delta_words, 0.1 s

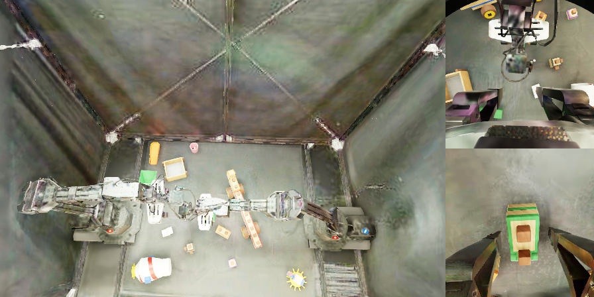R -51 1220 248, 1 100 0, 2 0 100, 51. L -196 1013 244, 30 95 2, 2 1 -100, 50. Camera 1244, 1 90 44, 100 -2 0

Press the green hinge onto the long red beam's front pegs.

R right 4 down 9 near 1 tipright 2 open 1 L tipaway 0 open 1
